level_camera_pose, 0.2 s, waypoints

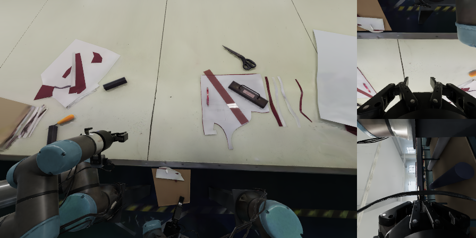R 4 804 -96, 34 -2 94, -2 100 3, 5. L -289 609 188, 2 88 47, -100 0 4, 68. Camera 794, -1 92 39, 100 1 0
R501701226534498594498600503005 L428652297502588547400500504068

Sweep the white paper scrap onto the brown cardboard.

R501693225534498594497600503000 L428652297502588547400500504067
